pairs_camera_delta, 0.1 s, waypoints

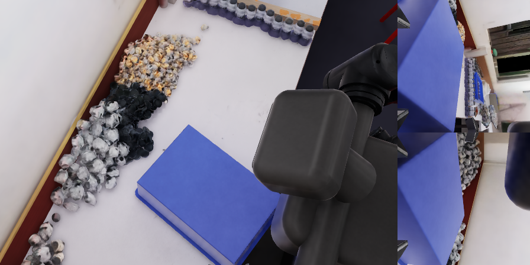R 232 149 1043, -98 17 10, -15 -96 22, 96. L 76 340 969, -5 -87 50, 99 3 15, 95. Camera 1195, 0 -36 -93

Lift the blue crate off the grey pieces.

R: position x=-3 y=+25 z=+35 rotation rx=-0.6 ry=+0.4 rz=-0.1 grip=-1 | L: position x=+5 y=+11 z=+40 rotation rx=-0.4 ry=+0.7 rz=-0.2 grip=-1
